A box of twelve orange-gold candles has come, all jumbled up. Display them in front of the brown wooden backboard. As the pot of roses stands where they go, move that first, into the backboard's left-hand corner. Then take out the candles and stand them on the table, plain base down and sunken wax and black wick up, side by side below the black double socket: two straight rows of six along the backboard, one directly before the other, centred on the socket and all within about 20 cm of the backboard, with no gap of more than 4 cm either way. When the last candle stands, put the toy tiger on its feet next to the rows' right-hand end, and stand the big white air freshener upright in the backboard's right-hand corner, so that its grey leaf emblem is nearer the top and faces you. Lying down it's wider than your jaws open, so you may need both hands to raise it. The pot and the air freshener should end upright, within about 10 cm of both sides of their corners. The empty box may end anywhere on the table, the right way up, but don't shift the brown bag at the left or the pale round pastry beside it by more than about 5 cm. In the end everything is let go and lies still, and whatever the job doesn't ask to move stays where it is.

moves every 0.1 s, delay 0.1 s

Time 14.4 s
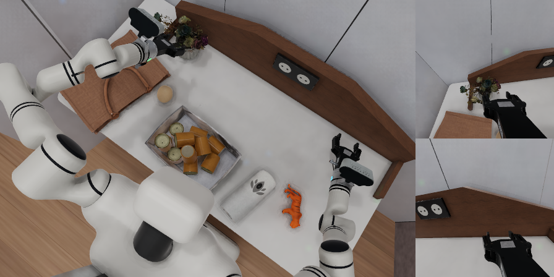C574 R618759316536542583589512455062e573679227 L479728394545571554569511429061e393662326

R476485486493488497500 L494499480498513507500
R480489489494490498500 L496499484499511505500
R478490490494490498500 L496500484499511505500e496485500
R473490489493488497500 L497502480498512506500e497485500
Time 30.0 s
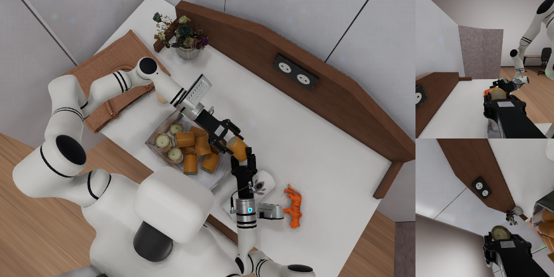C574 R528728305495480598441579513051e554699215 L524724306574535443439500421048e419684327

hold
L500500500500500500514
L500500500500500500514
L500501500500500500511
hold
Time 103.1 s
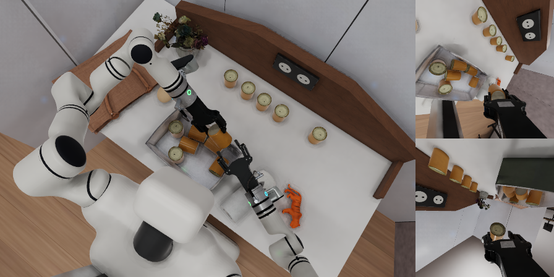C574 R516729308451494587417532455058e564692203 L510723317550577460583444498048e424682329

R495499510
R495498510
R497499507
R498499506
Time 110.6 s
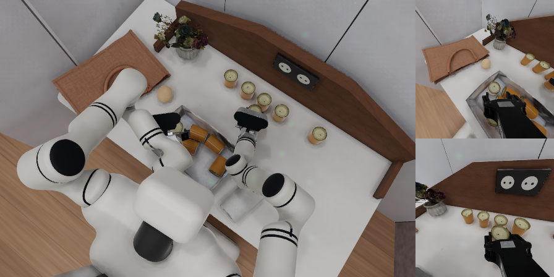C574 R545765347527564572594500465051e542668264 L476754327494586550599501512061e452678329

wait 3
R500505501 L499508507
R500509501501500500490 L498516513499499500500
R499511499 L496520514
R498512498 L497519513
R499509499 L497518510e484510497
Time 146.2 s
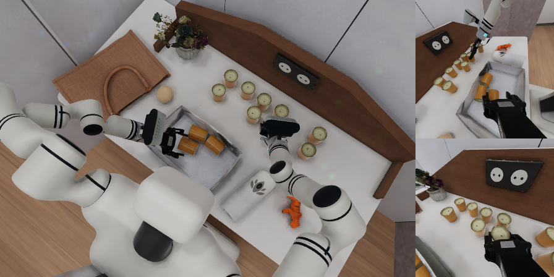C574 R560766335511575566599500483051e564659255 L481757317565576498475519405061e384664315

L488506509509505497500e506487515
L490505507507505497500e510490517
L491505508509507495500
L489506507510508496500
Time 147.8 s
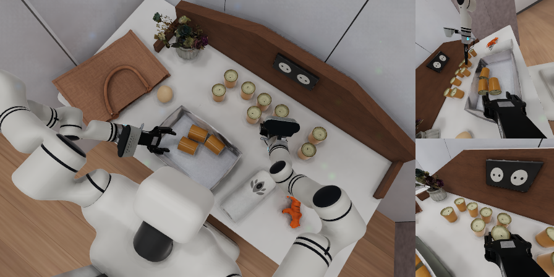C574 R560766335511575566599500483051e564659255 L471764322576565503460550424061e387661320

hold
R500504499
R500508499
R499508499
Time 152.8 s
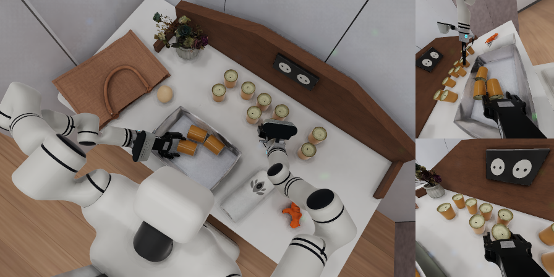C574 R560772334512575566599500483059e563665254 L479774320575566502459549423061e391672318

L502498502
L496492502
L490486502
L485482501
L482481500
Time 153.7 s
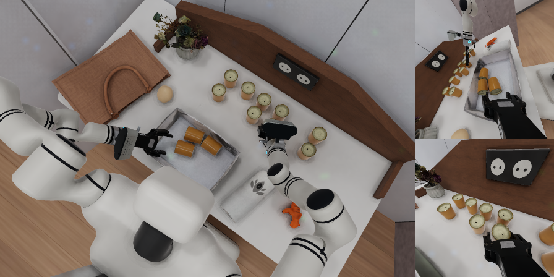C574 R560772334512575566599500483059e563665254 L467763320575566503459549423061e384661317

L501498500
L502498500
L502498500
L502498501
L502498501
L502498501
L502498501
L502498501
L502498501
L502498500
L502499500
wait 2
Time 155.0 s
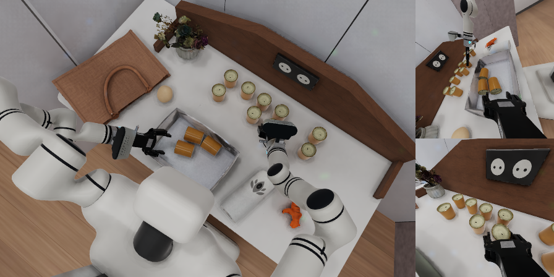C574 R560772334512575566599500483059e563664254 L467763320575566503460549423061e383659316

hold
R499489493 L508492502500497503500
R498478486 L516485503501494507500
R501470483500498500500 L512492494503492506500
R504467483500496499500 L503507485504491506500
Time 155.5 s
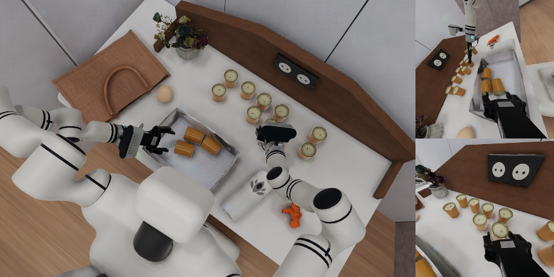C574 R557767330510575565599501484059e566659254 L471760321571570508460550423061e381660312

R505475488 L498512484501491504500
R502479486497492498500 L501503493500495500500
R496481480494486498500
R495479476495484498500
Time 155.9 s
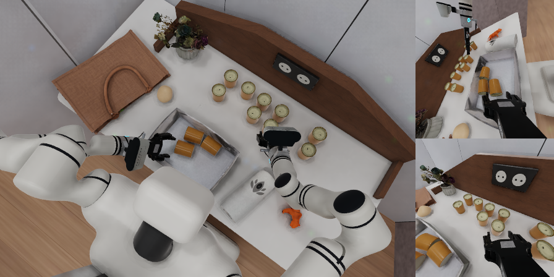C574 R556758323504578563600499495059e571648251 L471763317567573516464550421061e376668295

R493480473495484498500
R498488482497491499500
R497487485498491499500
R491486476496487499500
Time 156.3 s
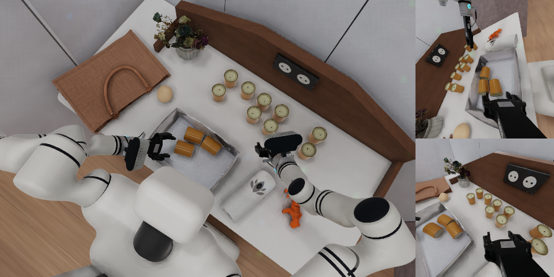C574 R552752313492582557599498517059e575637247 L471762317567572516464550421061e376668295

R493489480496490499500
R495488482497490498500
R490486475496486498500
R492489479497490499500
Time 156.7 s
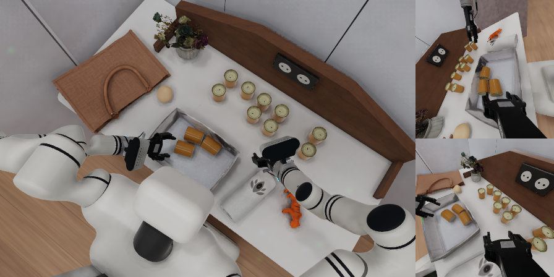C574 R547748304484585550595498532059e576631243 L471762317567572516464550421061e376668295

R495489483498491499500
R494489481497490499500
R494489482497491499500
R498492491499494499500
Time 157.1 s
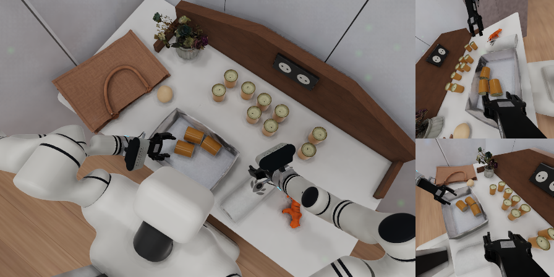C574 R543744295478588543588499548059e577625240 L471762317567572516464550421061e376668295

R498494492499495499500
R497494491499495500500
R497494491499494500500
R499495494499496500500
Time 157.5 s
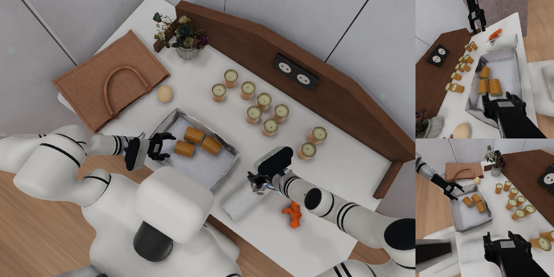C574 R541742291475589539584500555059e577622238 L471762317567572516464550421061e376668295

R499496494499497499500
R498496495500497499500
R498495495500496500500
R499495495499496500500
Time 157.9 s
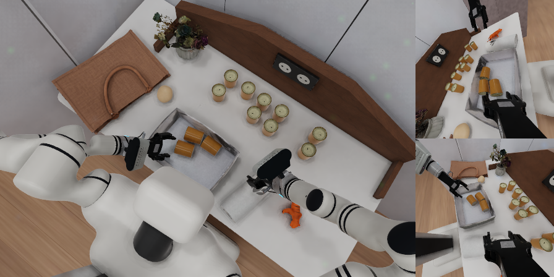C574 R540741289473589537581500559059e577620237 L471762317567572516464550421061e376668295

R501498497
R502499501
R502499501
hold
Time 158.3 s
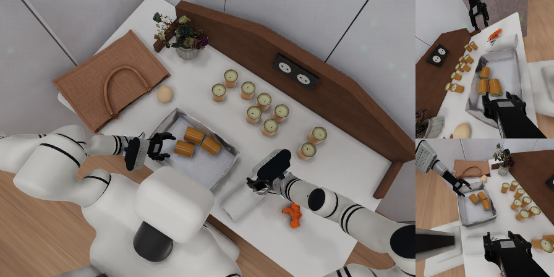C574 R540740287472590535579501561059e577620236 L471762317567572516464550421061e376667296

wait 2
L500504501494499499500
L500508502488499499500
L499508506489501499500
L501507507492501499500
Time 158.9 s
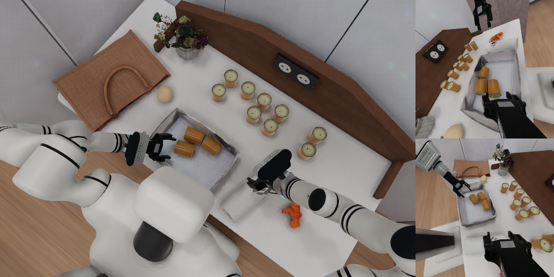C574 R540740287473590535580501561059e577620236 L471764316568573509467541415061e379665306

L501508507492501499500
L503508505490501499500
L502506507494501499500
L505504506498501499500
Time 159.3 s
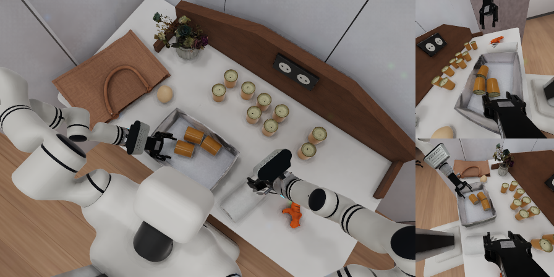C574 R540740287473590535580501561059e577620236 L472768318569572498467529410061e389662322

L505507502498500500500
L507508500497500500500
L507508500
L505505501499501500500e502507498
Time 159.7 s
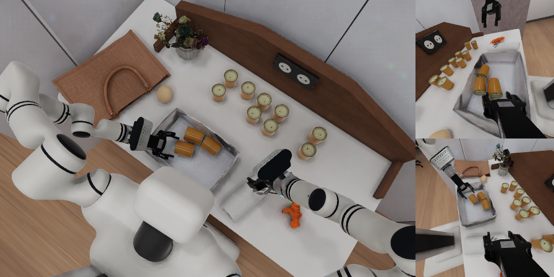C574 R540740287473590535580501561059e577620236 L474771319569572496467526409061e393663326

L505505500e499508495
L504508501
L505508499
L506507500
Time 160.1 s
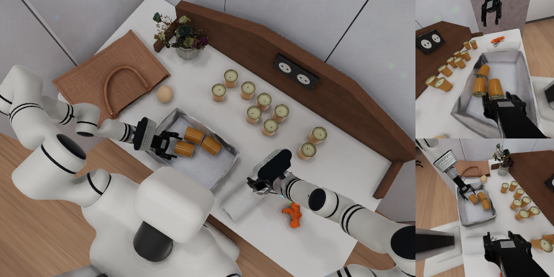C574 R540740287473589535580501561059e577620236 L476773318569572495467526409061e394666325

L506506500
L505506500
L505506500
L506505501
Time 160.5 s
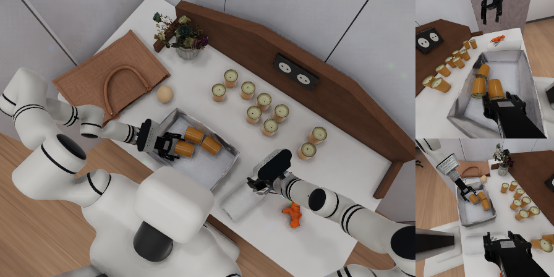C574 R540740287473589535580501561059e577620236 L478775318569572495467525409061e395669325

L504504501
L502502501500500500475e498504496
L500501501499500500475e497503495
L499501501500500500484
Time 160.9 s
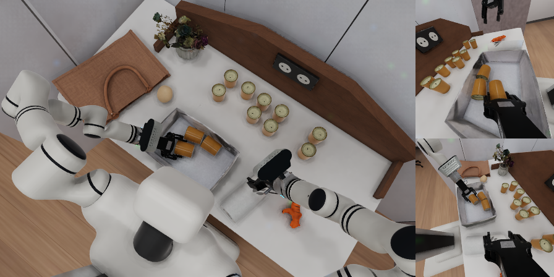C574 R540740287473589535580501561059e577620236 L480776318570572494467525409050e396671324

L498501500501500500487
L498501500500500500487
L498501500500500501487
L499501500
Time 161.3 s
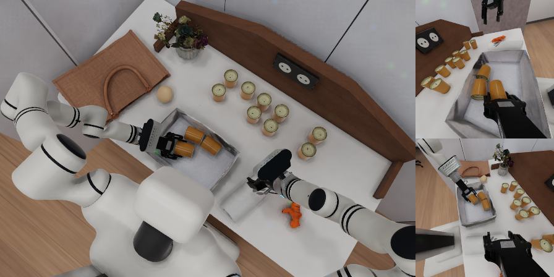C574 R540740287473589535580501561059e577620236 L480776318570571495467526409050e395671323

L499501500
L498501500
L498501501
hold
L498501500
L498501500
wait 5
L494489500
L490478499
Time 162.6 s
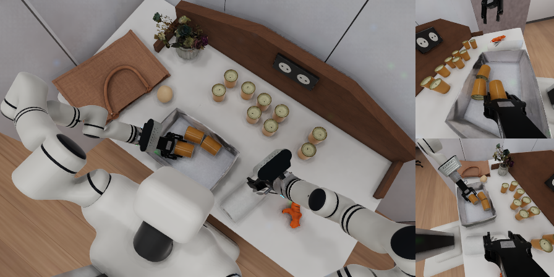C574 R540740287473589535580501561059e577620236 L478775318569572495467525409050e394669323

L492472501504503501490
L494473502508507504490
L500475505511510506490
L506477508514512506490
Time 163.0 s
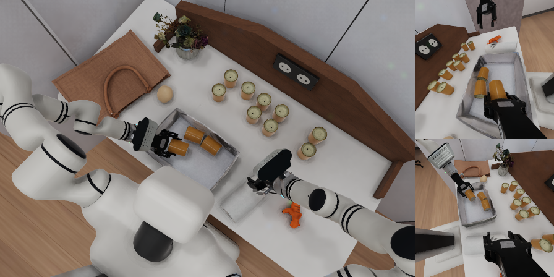C574 R540740287473589535580501561059e577620236 L475766318565576496459530414050e390661324

L513477512515512506490
L516477514514512507490
L521477517514513506490
L525478519515514506490
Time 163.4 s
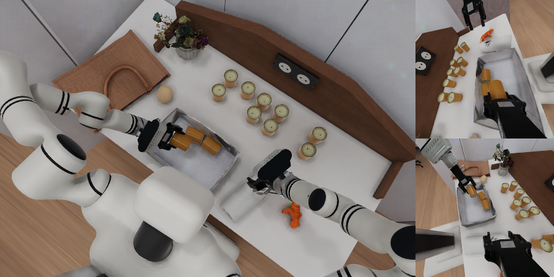C574 R540740287473589535580501561059e577620236 L480757324556583503440542432050e395654330

L527481519515513506490
L529482520514513506490
L531485520514513506490
L534485520515514506490e538499517
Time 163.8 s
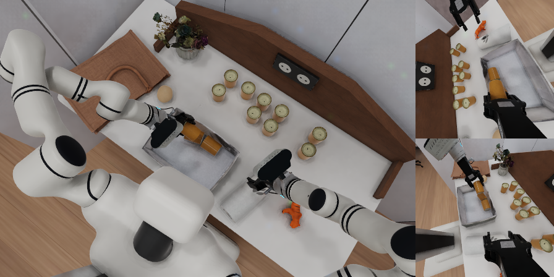C574 R540740287473589535580501561059e577620236 L489751333548587512425548453050e408649338

L535489519515514506490e538504513
L535491520514511506490
L535494520514512506490
L535496519514513506490
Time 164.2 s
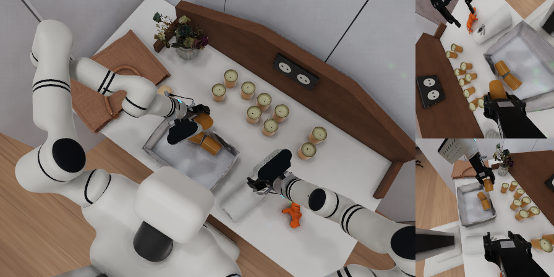C574 R540740287473589535580501561059e577620236 L501748341543588522414547478050e424650342

L533499518514512506490e538510502
L533500517514512506490e536515499
L531504514513512506490
L531505514514512507490
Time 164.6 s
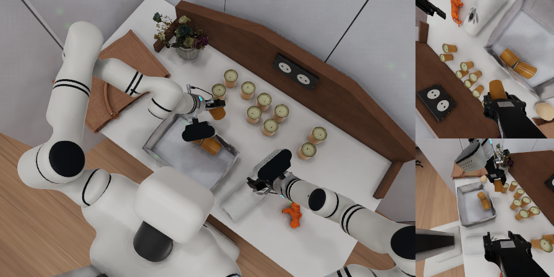C574 R540740287473589535580501561059e577620236 L511749349539586532409541500050e437652343

L529507513515512507490
L529508512515512506490e528522490
L524511509514512507490e522527488
L520514507513511506490
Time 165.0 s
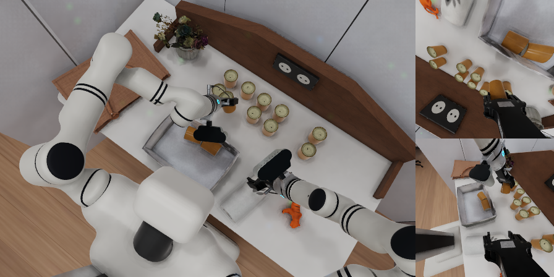C574 R540740287473589535580501561059e577620236 L522752355537582545407529525050e450658339

L518514505514511507490
L517513505514512507490
L512508500508508503490e504521489
L508508500508507504490e499526489
